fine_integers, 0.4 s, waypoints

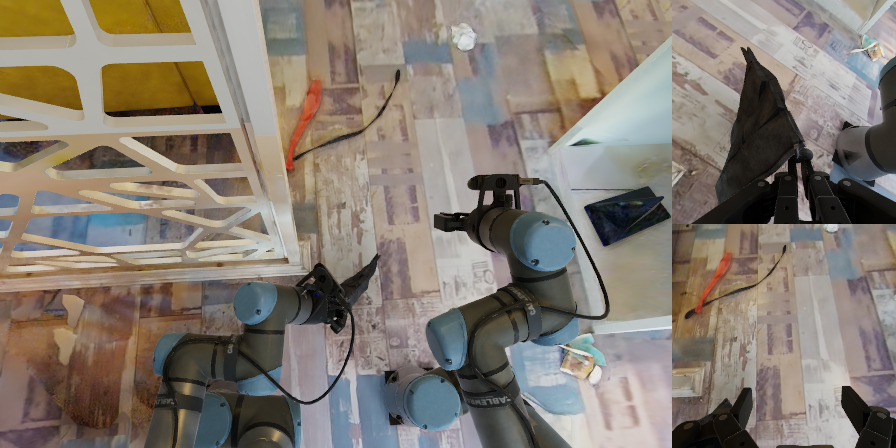R 370 -318 350, 46 -2 -89, -3 -100 1, 88. L 219 -68 157, 2 -59 -81, -82 -47 33, 9. Camera 103 -1 1144, 32 -6 -95, -7 -100 4
36953,-31841,35002,30358,-450,7330,8759,21919,-6772,15672,22736,-11735,4110,891

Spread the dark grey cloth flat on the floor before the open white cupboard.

36953,-31841,35001,30358,-450,7329,8760,29161,-11448,15736,24211,-9077,4800,0
